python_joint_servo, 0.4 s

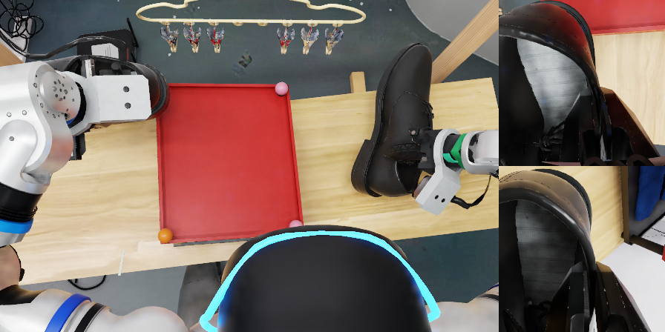R joints -38 -63 26 27 -66 -71 6, 259 -198 113, 18 58 -79, 21 77 61, 6. L joints -71 85 -42 -10 -5 37 -86, 291 223 255, 22 -14 -97, -98 -7 -21, 4. Camera 96 43 794, 22 -1 -98, -3 -100 0
right.servo_j([-0.670, -1.105, 0.451, 0.478, -1.144, -1.244, 0.110])
right.gripper.move(0.006)
left.servo_j([-1.241, 1.476, -0.733, -0.181, -0.080, 0.637, -1.504])
left.gripper.move(0.004)

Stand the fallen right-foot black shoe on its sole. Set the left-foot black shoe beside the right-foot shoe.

right.servo_j([-0.848, -1.091, 0.528, 0.512, -1.281, -1.377, 0.089])
right.gripper.move(0.000)
left.servo_j([-1.457, 1.430, -0.894, -0.403, -0.114, 0.856, -1.479])
left.gripper.move(0.000)
